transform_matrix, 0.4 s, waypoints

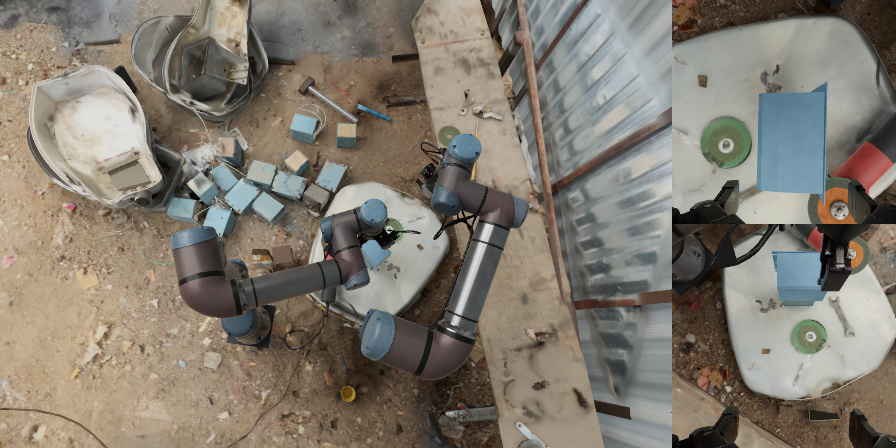R 446 -279 424, -1 0 -100, 71 71 -1, 88. L 337 -93 243, 5 -3 -100, -71 70 -6, 87. Camera -58 -27 1615, 30 4 -95, 13 -99 0
right matrix: -0.707 0.707 -0.007 0.446 0.707 0.707 -0.004 -0.279 0.002 -0.008 -1.000 0.424; gripper: 0.088
left matrix: -0.699 -0.713 0.052 0.337 -0.715 0.699 -0.027 -0.093 -0.017 -0.056 -0.998 0.243; gripper: 0.087

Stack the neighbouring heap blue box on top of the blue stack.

right matrix: -0.707 0.707 -0.006 0.446 0.707 0.707 -0.003 -0.279 0.002 -0.006 -1.000 0.424; gripper: 0.087
left matrix: -0.700 -0.712 0.052 0.352 -0.714 0.699 -0.028 -0.073 -0.017 -0.057 -0.998 0.283; gripper: 0.088
